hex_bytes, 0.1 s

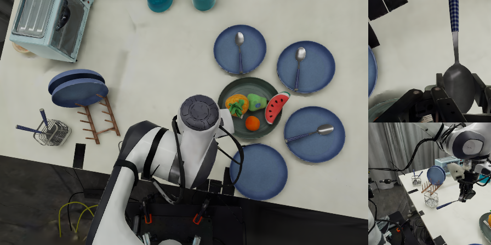R -72 722 40, -12 99 -8, -83 -5 56, 36. Camera 926, -15 98 12, 99 15 0

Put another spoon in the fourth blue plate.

7B67818357E485484AFFD
